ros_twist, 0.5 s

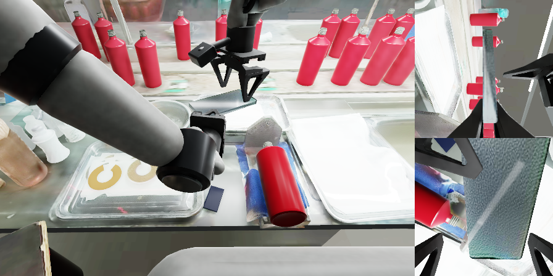R 490 0 208, -13 3 -99, 86 51 -10, 88. L 438 50 174, 98 -17 -10, 10 -1 100, 9. Base. Camera 66 63 467, 71 0 -70, 0 -100 -1

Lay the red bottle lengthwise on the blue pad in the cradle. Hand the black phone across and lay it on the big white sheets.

right_twist: {linear: {x: 0.003, y: 0.016, z: -0.011}, angular: {x: 0.00, y: 0.00, z: 0.00}}
right_gripper: {position: 0.090}
left_twist: {linear: {x: 0.001, y: 0.003, z: -0.003}, angular: {x: 0.00, y: 0.00, z: 0.01}}
left_gripper: {position: 0.000}
cmd_vel: {linear: {x: 0.000, y: 0.000}, angular: {z: 0.000}}
